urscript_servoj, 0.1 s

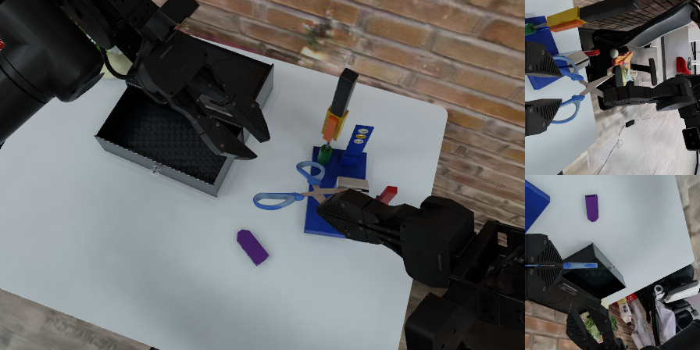R joints -39 -63 47 -129 2 -6 50, 372 -1 222, 17 79 -59, 46 46 76, 1. L joints -46 54 -36 -99 33 21 -84, 418 128 226, -18 -84 -52, -98 21 0, 27. Camera 174 15 771, 35 14 -93, 38 -93 0
servoj([-0.6841, -1.0962, 0.8161, -2.2578, 0.0339, -0.1043, 0.8736]) # right
rq_move(252) # right
servoj([-0.7969, 0.9494, -0.6240, -1.7209, 0.5817, 0.3720, -1.4669]) # left
rq_move(190) # left

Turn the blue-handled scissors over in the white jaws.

servoj([-0.7470, -1.0619, 0.8354, -2.1077, 0.3078, -0.5220, 0.8231]) # right
rq_move(255) # right
servoj([-0.7943, 0.9515, -0.6219, -1.7195, 0.5835, 0.3699, -1.4635]) # left
rq_move(188) # left
